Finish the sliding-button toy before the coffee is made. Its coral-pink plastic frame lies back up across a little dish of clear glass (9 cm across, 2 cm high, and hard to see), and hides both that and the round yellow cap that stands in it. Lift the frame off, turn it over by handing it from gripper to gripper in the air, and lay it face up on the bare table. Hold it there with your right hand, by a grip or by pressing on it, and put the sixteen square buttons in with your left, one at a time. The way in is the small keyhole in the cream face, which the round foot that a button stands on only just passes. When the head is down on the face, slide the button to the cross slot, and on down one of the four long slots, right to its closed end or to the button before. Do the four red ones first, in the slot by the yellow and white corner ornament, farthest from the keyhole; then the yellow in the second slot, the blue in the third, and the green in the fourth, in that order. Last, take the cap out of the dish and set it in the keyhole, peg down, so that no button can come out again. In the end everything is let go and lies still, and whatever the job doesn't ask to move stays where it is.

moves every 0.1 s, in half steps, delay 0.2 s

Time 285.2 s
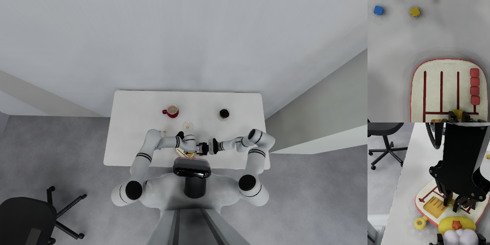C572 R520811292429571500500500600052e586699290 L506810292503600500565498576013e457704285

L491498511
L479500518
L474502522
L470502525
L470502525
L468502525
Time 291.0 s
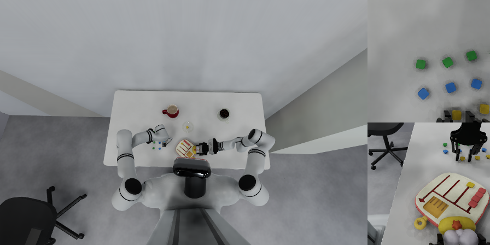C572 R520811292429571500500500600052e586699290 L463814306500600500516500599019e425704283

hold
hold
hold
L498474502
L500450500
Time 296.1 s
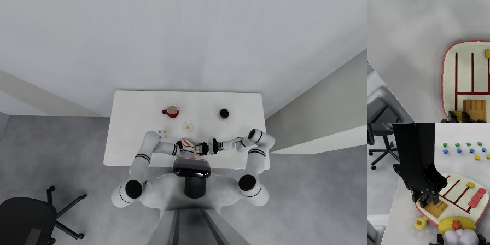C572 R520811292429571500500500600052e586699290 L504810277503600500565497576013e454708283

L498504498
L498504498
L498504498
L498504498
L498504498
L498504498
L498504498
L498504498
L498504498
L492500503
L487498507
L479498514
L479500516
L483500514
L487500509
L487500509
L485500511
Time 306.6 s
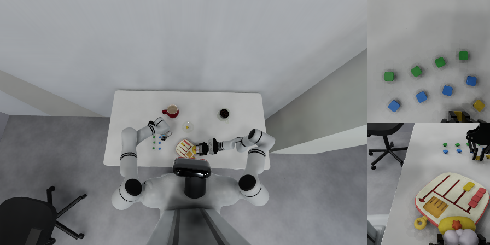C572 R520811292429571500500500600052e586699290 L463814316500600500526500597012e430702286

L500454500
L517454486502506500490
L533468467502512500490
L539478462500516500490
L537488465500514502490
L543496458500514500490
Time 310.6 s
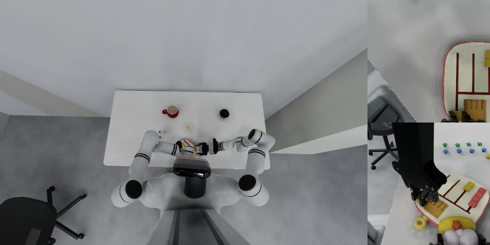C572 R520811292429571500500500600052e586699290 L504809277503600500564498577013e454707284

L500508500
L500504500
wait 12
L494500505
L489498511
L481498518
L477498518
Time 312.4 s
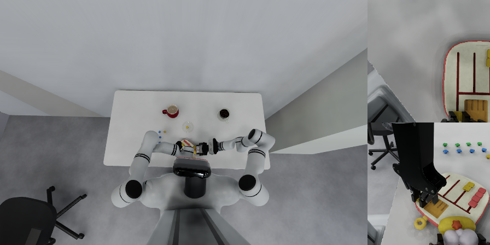C572 R520811292429571500500500600052e586699290 L503810277504600500564498576012e453708284

L483500512
L487500511
L489500511
L487500511
L487500511
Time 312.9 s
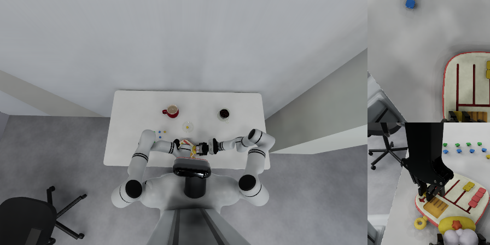C572 R520811292429571500500500600052e586699290 L500810280504600500564497577013e450707285

L485500511e484508495
L491500509e488510495
L494500505
hold
L498498502
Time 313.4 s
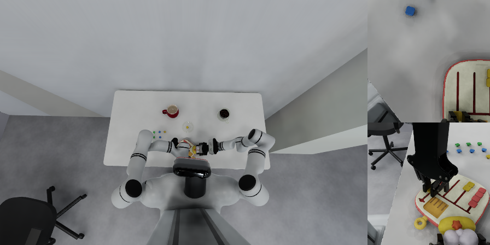C572 R520811292429571500500500600052e586699290 L498810282504600500564498577013e447708284

L498498502
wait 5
L505500506
L509500511
L518500519
L524500520
L524500522
L522500518
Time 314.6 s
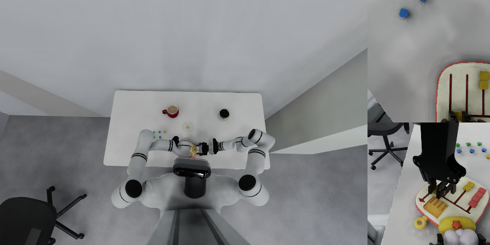C572 R520811292429571500500500600052e586699290 L500810286503600500564498577013e449707285

L515500513
L515500511
L513502509
L513502509
L513500507e518488504
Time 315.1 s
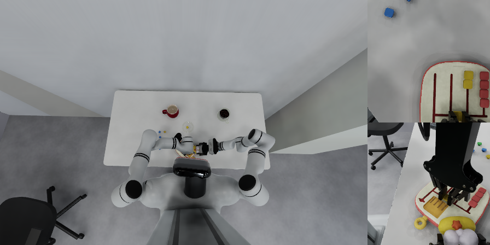C572 R520811293429571500500500600052e586699290 L504810290503600500564498577013e453706285

L513500507e519486506
L511500509
L506500505
L506500499
L504502496
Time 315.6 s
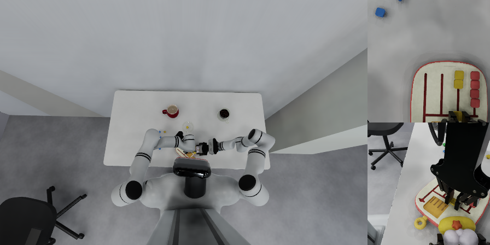C572 R520811292429571500500500600052e586699290 L505810293503600501564497577013e456704285

L504502496
L504502498
L504502498
hold
hold
hold
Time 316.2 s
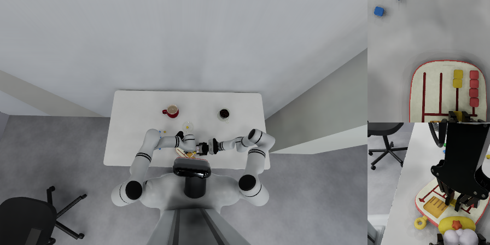C572 R520811292429571500500500600052e586699290 L506810292503600500564498577013e456704285

L496500502
L491500507
L479500516
L470500525
L466500529
L468500527
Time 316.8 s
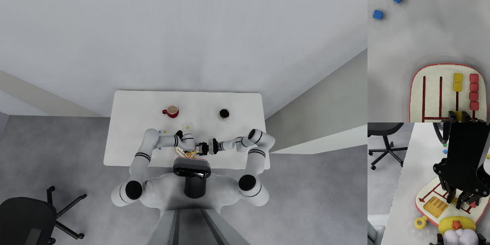C572 R520811292429571500500500600052e586699290 L503810295504600500565498576013e454704286

L476502520
L483502514
L491500507
L492500505
L494500503500500502514
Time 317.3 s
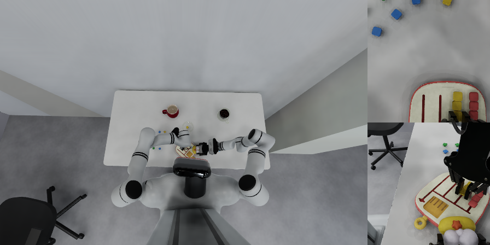C572 R520811292429571500500500600052e586699290 L499810298504600500564497576013e451704286

L494500503500500502509
L496498502500500502505
hold
L494478505
L490458505500502500500
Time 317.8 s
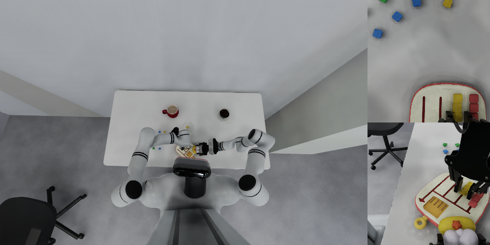C572 R520811292429571500500500600052e586699290 L499810298503600500564498576021e450703287

L468466523502508500507
L445486539502514502507
L439496541500512502505
L443500537500510502500
L439502539500512502500
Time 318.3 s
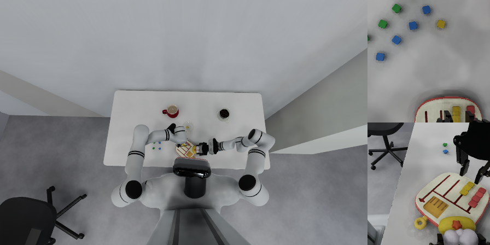C572 R520811292429571500500500600052e586699290 L490804304502600500572498570027e443699289

L439502537500512502500
L439502539500510502500
L443504535500510500500
L451502532500508500500
L464502523500506500500
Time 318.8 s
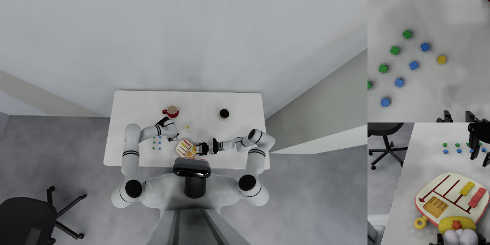C572 R520811292429571500500500600052e586699290 L475805313501600500580499559027e435697289

L474500520502504500500
L477500516500504500500
L477500514
L483500512500502500500
L487500509
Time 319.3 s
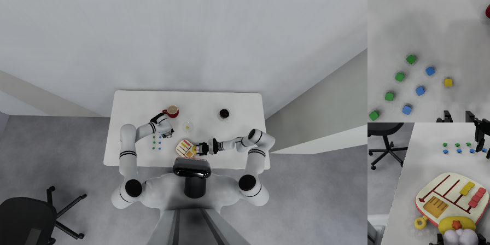C572 R520811292429571500500500600052e586699290 L468806317500600500584500555027e431697288

L489498511502502500500
L489500509
L489500509500502500500
L491500509
L494498505
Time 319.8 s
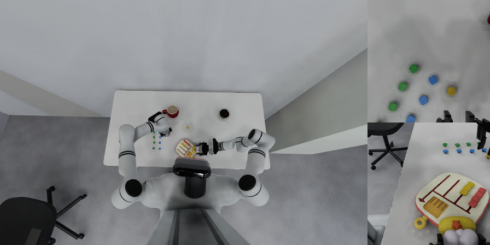C572 R520811292429571500500500600052e586699290 L464806319500600500585500552027e429696288

hold
hold
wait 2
L495508510
L490518521
L493516515
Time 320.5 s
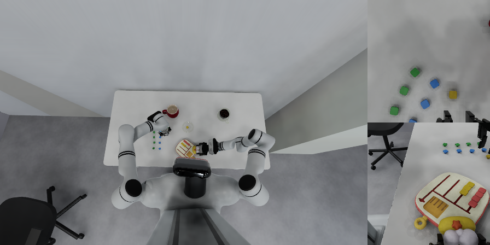C572 R520811292429571500500500600052e586699290 L463806321500600500585500552027e429697288

L501516506
L499518506
L499520506
L502516504
L502514504
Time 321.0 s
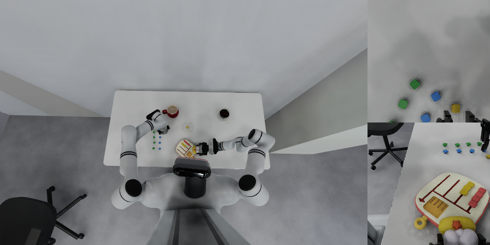C572 R520811292429571500500500600052e586699290 L460810324500600500585500553027e432699287

L502514502
L504516500
L506516497
L504510498
L504504498
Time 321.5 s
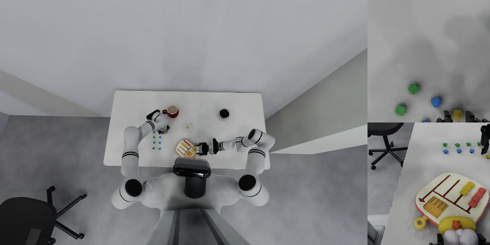C572 R520811292429571500500500600052e586699290 L460813325500600500585500553027e434702287

L504502500
L504502500
L504502500
hold
hold
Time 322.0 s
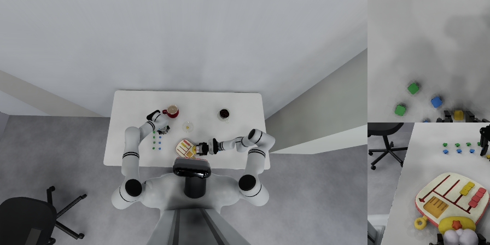C572 R520811292429571500500500600052e586699290 L460814325500600500585500553027e435702286

L502500500500500500480
L500500500500500500480
L500500500500500500489
hold
hold
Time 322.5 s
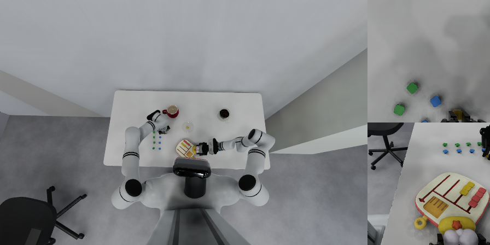C572 R520811292429571500500500600052e586699290 L461814325500600500585500553012e434701287

hold
L500474498
L502446496
L513452483502496502490
L527472466502492502490
L542484448500494500490
L540490450500494500490
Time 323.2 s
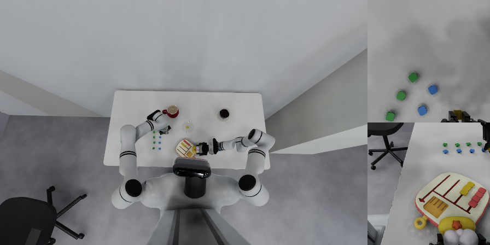C572 R520811292429571500500500600052e586699290 L466806320501600500582499557012e431697288

L540496450500494500490
L544500448500492500490
L531500463
L531500461500498500490
L536500455500494502490
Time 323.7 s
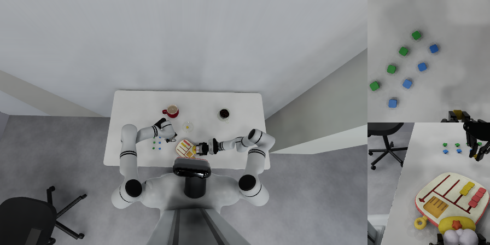C572 R520811292429571500500500600052e586699290 L477805308502600500578498563013e433697288

L551502441498496500490
L531500463
L531500461500498500490
L536500455502492500490e523524492
L551502439500494498490e531530489
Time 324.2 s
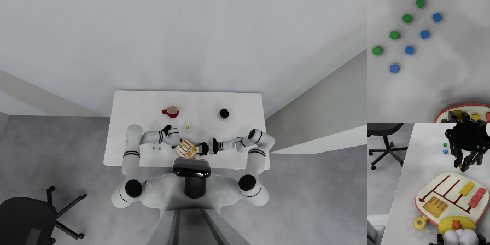C572 R520811292429571500500500600052e586699290 L485805298502600500573499569012e438700288

L533502461
L533500461498498500490
L535500461500492500490
L540500454
L531500465500498500490
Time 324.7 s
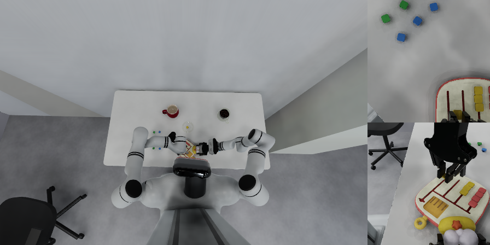C572 R520811292429571500500500600052e586699290 L495805286503600500568498574012e444704287

L520500476
L516504481500498500490
L513508485
L511510487
L507508491500498500490
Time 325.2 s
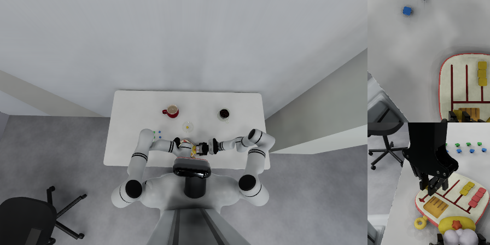C572 R520811292429571500500500600052e586699290 L501806280503600500566498575013e450706285

L507506491
L507508491
L507508489500498500490
L505506492
L502504496
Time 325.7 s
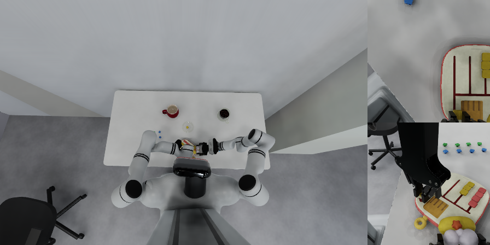C572 R520811292429571500500500600052e586699290 L504808277504600500565498576013e452708284

Le506494503
Le504492504
hold
L496500504
L496500502
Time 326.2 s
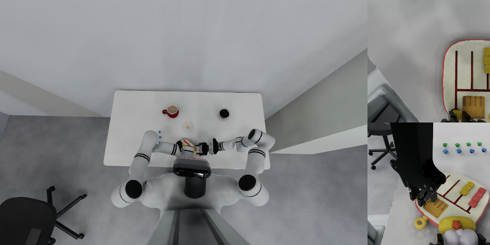C572 R520811292429571500500500600052e586699290 L504808276504600499565498576013e453708284

hold
hold
hold
hold
hold
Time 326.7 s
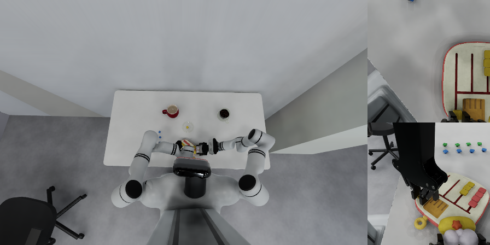C572 R520811292429571500500500600052e586699290 L504808277503600500565498576013e453708284

L500502500
L500504498
L500504498
L500504500
L502504500
L502506498
L502506498
L502506498
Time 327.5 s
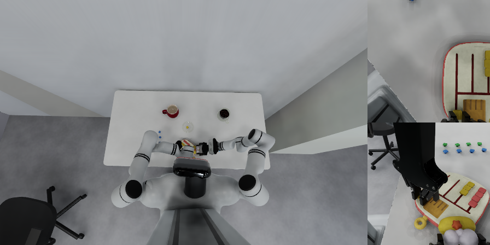C572 R520811292429571500500500600052e586699290 L504809277503600500564498576013e453708284

L502508498
L502510498
L502506498
L502504498
L502504498
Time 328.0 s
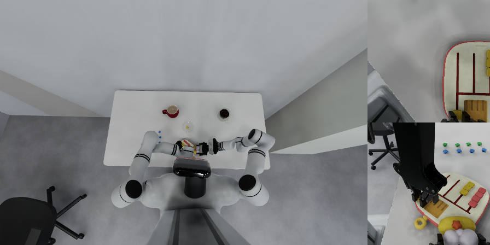C572 R520811292429571500500500600052e586699290 L504810277503600500565498576013e453708283

L502504498
L502504498
L502504498
L502504498
L502504498
L502504498
L502504498
L502504498
L502504498
L502504498
L496500502
L491498507
L483498514
L483500516
L487500511
L489500507
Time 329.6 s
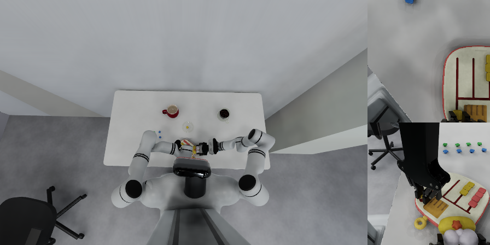C572 R520811292429571500500500600052e586699290 L501810279503600500565498576012e451708284

L489502507
L489502509
L489500509
L489500509
L493502507
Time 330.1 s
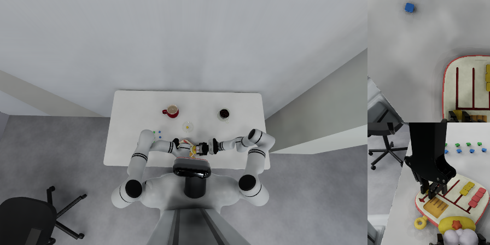C572 R520811292429571500500500600052e586699290 L499810281503600500565498576012e449707285

hold
hold
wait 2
L504500504
L511500509
L519498516
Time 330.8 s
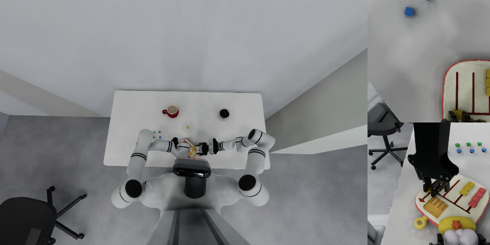C572 R520811292429571500500500600052e586699290 L497810282503600500565498576013e448707285

L526498524
L524498522
L522498520
L517500513
L517500511
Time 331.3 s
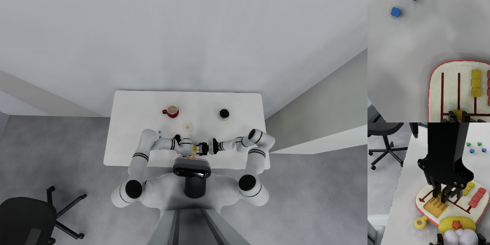C572 R520811293429571500500500600052e586699290 L502810288503600500565498576013e452706285

L515498511
L513498509
L513500509
L513500509
L513500509e518488504
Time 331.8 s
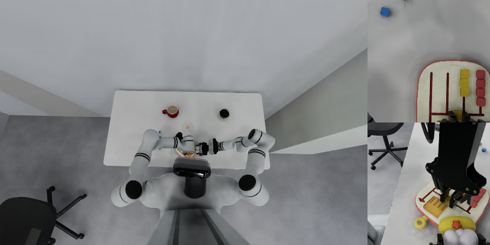C572 R520811293429571500500500600052e586699290 L505810291503600500565498576013e455705285

L508500503e514488505
L506498501
hold
hold
L496500504
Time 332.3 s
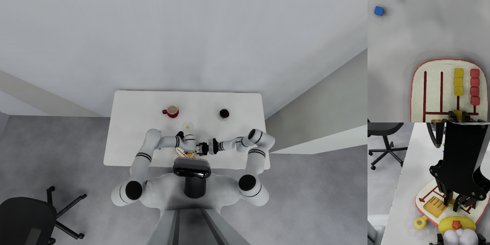C572 R520811293429571500500500600052e586699290 L506810292503600500565498576013e457704285

L491500509
L485500513
L485500511
L485500511
L485500511
L489500509
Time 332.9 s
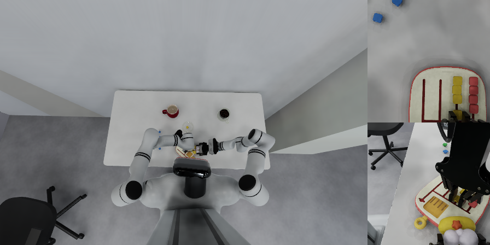C572 R520811293429571500500500600052e586699290 L503810295503600500565498576013e455703286

L491500507
L494500505
L494500503
L494500503502500502514
L494500503502500502509
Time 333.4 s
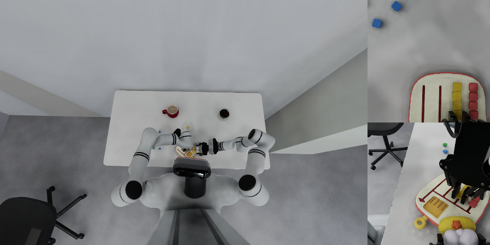C572 R520811293429571500500500600052e586699290 L502810296504600499565498576013e453703286

L494500503500502502506
hold
L492476501
L488452497
L460466498502506500506
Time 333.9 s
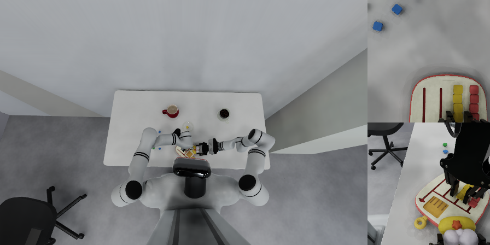C572 R520811293429571500500500600052e586699290 L501808296503600500565498576021e451702287

L435490494502512502506
L421502493500512504500
L453500496500506500500
L453502496500506500500
L441504489500510500500
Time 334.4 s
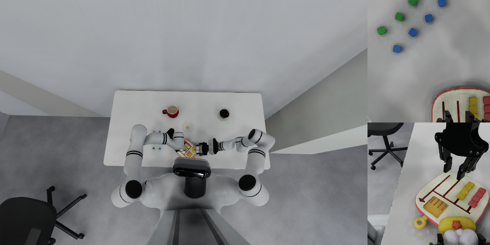C572 R520811293429571500500500600052e586699290 L488804294502600500570499571026e439699289

L425504489500510502500
L453502496500506502500e454512484
L453502496500508502500e452516478
L443504487500510500500
L433504488500508502500
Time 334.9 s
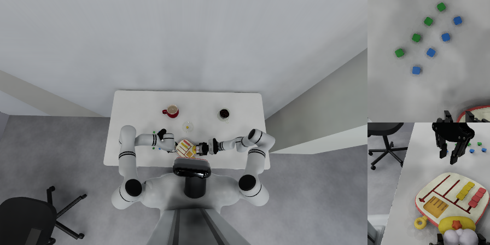C572 R520811293429571500500500600052e586699290 L476804292502600500576498565026e427698286

L449502494500506502500
L463502495500506500500
L467502495500506500500e466514475
L471502494e469518473
L475504492500502502500
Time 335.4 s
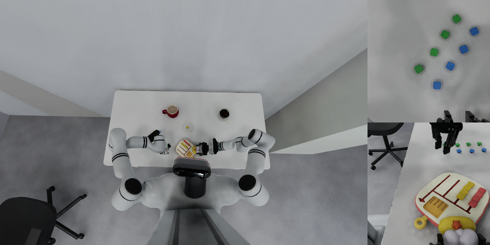C572 R520811293429571500500500600052e586699290 L463805290501600500580499560026e417698282

L482502496
L484500497500504500500
L486500495e484510483
L486502495e484512481
L486502495498502500500
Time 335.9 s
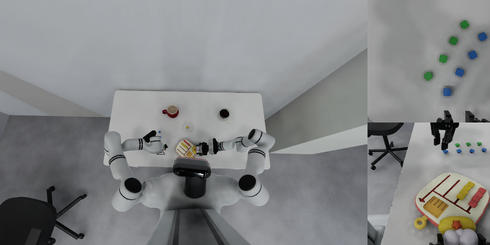C572 R520811293429571500500500600052e586699290 L458805289500600501581499558026e412699278

L492500497
hold
hold
hold
hold
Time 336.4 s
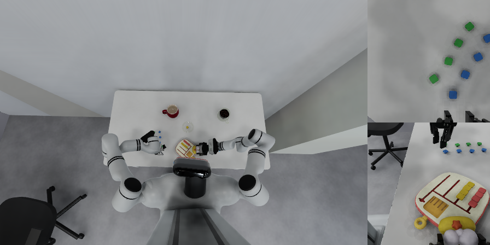C572 R520811293429571500500500600052e586699290 L456806288500600500582500558026e410700276

L493510511
L488518519
L487514515
L493514509
L493518507
L495520506e501522488
L496516502e501522486
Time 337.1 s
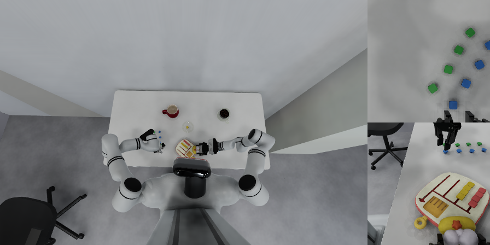C572 R520811293429571500500500600052e586699290 L454809292500600500582500557026e410701276

L496514500
L498514500
L502516502
L504516498
L502510498
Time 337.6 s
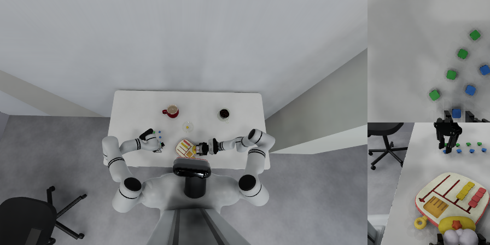C572 R520811293429571500500500600052e586699290 L453813293500600500582500558026e410704274

L502504498
hold
hold
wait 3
L502502498500500500481
L500502500500500502481
